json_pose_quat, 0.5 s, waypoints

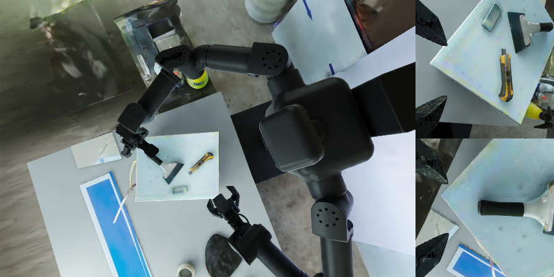R 595 -208 239, 20 7 -98, 81 56 20, 93. L 308 134 228, 13 -50 -86, -96 -28 2, 93. Camera 298 -33 1345, -3 -8 -100, -94 35 0
{"right": {"position": [0.595, -0.208, 0.239], "rotation": [0.070, 0.465, 0.879, 0.079], "gripper": 0.093}, "left": {"position": [0.308, 0.134, 0.228], "rotation": [0.167, 0.772, -0.576, 0.210], "gripper": 0.093}}

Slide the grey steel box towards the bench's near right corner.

{"right": {"position": [0.600, -0.219, 0.233], "rotation": [0.085, 0.463, 0.879, 0.077], "gripper": 0.094}, "left": {"position": [0.304, 0.148, 0.223], "rotation": [0.151, 0.806, -0.529, 0.217], "gripper": 0.094}}
